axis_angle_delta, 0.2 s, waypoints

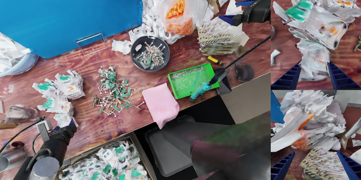R 441 -308 241, 79 23 -57, 28 -96 -1, 103. L 286 564 61, 64 -2 -76, -3 -100 0, 62. Camera 184 236 713, 18 -8 -98, -39 -92 0

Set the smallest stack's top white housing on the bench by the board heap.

left position: -0.3 0.2 0.8; rotation: -0.83 0.55 0.11 0.1; gripper: 4.2
